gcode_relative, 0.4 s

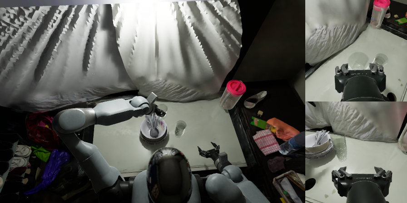R 308 -302 136, 79 21 -58, 26 -96 0, 95. L 494 -22 295, 37 -44 -82, -75 -66 1, 72. Camera -107 46 1352, 54 -1 -84, -4 -100 -1

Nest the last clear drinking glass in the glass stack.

T1 G91 G1 X0.5 Y-0.5 Z-0.5 A0.0 B0.0 C0.0 S95.9
T2 G91 G1 X-7.2 Y-14.1 Z-0.6 A0.2 B0.2 C0.4 S60.0
